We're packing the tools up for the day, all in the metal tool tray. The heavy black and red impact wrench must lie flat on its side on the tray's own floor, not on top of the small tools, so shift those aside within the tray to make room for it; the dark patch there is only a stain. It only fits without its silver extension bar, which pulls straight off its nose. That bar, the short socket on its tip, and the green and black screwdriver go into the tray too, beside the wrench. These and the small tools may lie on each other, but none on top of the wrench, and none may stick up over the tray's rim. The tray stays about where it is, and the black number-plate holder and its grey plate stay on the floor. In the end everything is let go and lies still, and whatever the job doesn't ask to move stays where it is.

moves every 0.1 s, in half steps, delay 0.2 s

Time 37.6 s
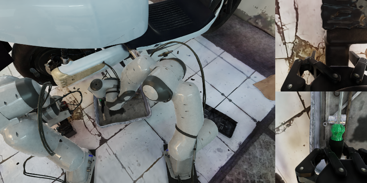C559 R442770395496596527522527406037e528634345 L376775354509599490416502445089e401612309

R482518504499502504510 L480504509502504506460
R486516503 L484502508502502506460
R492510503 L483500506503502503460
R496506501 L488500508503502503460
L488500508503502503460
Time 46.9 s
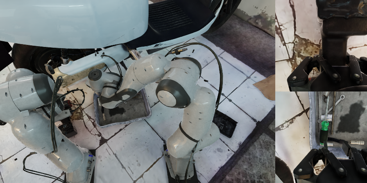C559 R445748387494598518521519404047e539621334 L376775358505599490411500455057e407613315

L499498504502500499460
L499498504
L499498504
L499498504
L499498504
L499498504
L499498504
L499498504
L499498504
L499498504
L501498504
L499498504
L501498504
L499498504
L499498504
L499498504
L499498504
L499498504
L500494506
L500488506
L498482507
L499476509504498501490
L505470509504496501490
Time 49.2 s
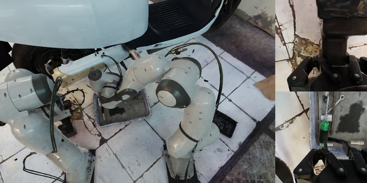C559 R445748387494598518521519404047e539621334 L375775358504599490410499456057e405613313

L511464509506496500490
L517454507505496496490
L516442505503498497490
L523432505501500496490
L529426505499502496490
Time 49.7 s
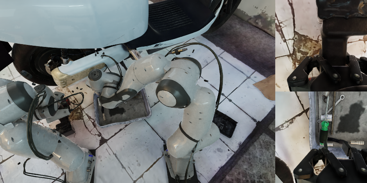C559 R445748387494598518521519404047e539621334 L374770359502600493410498456057e397612301

L541422503497504497490
L549420502495506498490
L549428500496508499490
L544438500496508499490
L530458496496506501490
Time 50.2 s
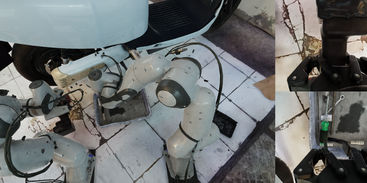C559 R445748387494598518521519404047e539621334 L380758360505600492409501459057e391613281

L518472492
L509484490495502504490
L505488490494500506490
L504488492494500506490
L504488494494502506490
